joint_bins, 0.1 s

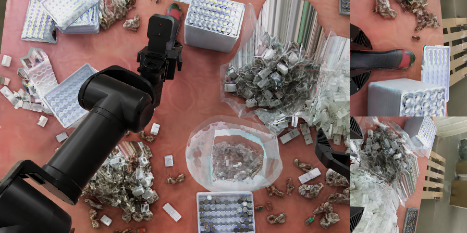R joints 29 -7 -21 -129 3 40 36, 372 -337 174, 78 20 -59, 24 -97 0, 94. L joints -35 1 -42 -47 38 28 22, 583 24 15, 65 -12 -75, -18 -98 0, 32. Camera 241 -6 956, 17 1 -99, 3 -100 0

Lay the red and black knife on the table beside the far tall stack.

128 128 128 128 128 128 128 255 129 129 128 127 128 128 128 27
